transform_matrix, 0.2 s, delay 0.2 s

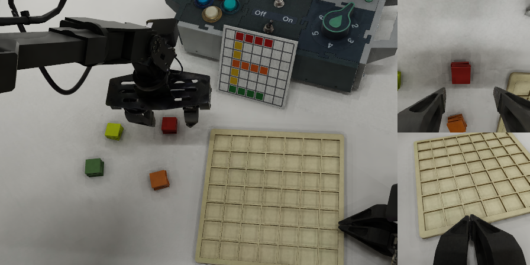R 186 -95 25, 23 80 -56, 96 -29 -2, 0. L 344 173 47, 0 0 -100, -2 -100 0, 53. Camera 0 4 729, 42 16 -89, 7 -99 -14
right matrix: 0.173 0.958 0.228 0.186 0.528 -0.285 0.800 -0.095 0.832 -0.018 -0.555 0.025; gripper: 0.000
left matrix: 1.000 -0.022 0.002 0.344 -0.022 -1.000 -0.002 0.173 0.002 0.002 -1.000 0.047; gripper: 0.053

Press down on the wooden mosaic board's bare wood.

right matrix: 0.169 0.959 0.226 0.189 0.530 -0.282 0.800 -0.094 0.831 -0.015 -0.556 0.019
left matrix: 1.000 -0.014 0.001 0.351 -0.014 -1.000 -0.001 0.184 0.001 0.001 -1.000 0.037
